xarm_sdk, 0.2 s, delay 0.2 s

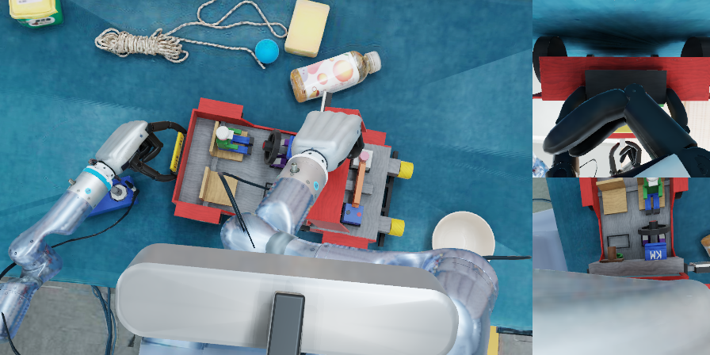R 404 -60 261, -15 22 -96, 97 -16 -19, 16, tips -29 100 107, -50 113 131, -53 87 95, -55 85 65, -70 83 53. L 420 203 72, -7 -96 -26, 100 -8 0, 80, tips 28 85 133, 44 150 141, 38 76 82, 48 74 63, 62 70 51. Camera 222 6 1112, 17 2 -99, 12 -99 0
right.set_servo_cartesian([404.0, -60.5, 260.9, -168.9, -10.8, 78.8])
right.set_gripper_position(148)
right.move_thumb(-28.6, 100.2, 106.8)
right.move_index(-50.2, 113.3, 131.2)
right.move_middle(-52.5, 86.8, 95.0)
right.move_ring(-55.1, 84.7, 64.8)
right.move_little(-70.4, 82.6, 53.0)
left.set_servo_cartesian([419.7, 202.8, 72.4, -179.0, 75.0, 86.6])
left.set_gripper_position(711)
left.move_thumb(28.2, 85.3, 132.7)
left.move_index(43.7, 149.7, 140.6)
left.move_middle(38.1, 75.7, 82.2)
left.move_ring(48.3, 74.5, 63.3)
left.move_little(62.3, 70.0, 51.0)

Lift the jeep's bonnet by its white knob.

right.set_servo_cartesian([402.3, -45.9, 253.7, -168.5, -10.0, 79.2])
right.set_gripper_position(0)
right.move_thumb(-28.7, 100.1, 107.1)
right.move_index(-50.0, 112.6, 130.8)
left.set_servo_cartesian([418.6, 199.5, 73.3, -179.7, 75.2, 85.5])
left.set_gripper_position(315)
left.move_thumb(28.2, 85.3, 132.8)
left.move_index(43.8, 148.9, 140.7)
